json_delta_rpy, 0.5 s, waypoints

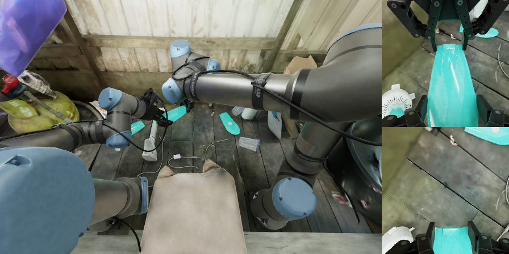R 444 15 163, 0 -6 -100, -82 -58 4, 52. L 382 102 157, 37 -53 -76, -81 -58 0, 75. Camera -118 0 765, 59 -2 -81, -1 -100 1

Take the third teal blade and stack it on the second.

{"right": {"position": {"x": 28.6, "y": -50.8, "z": 9.7}, "rotation": {"roll": 0.3, "pitch": -0.3, "yaw": 6.4}, "grip": 0.82}, "left": {"position": {"x": -24.4, "y": 50.8, "z": 0.8}, "grip": 0.69}}
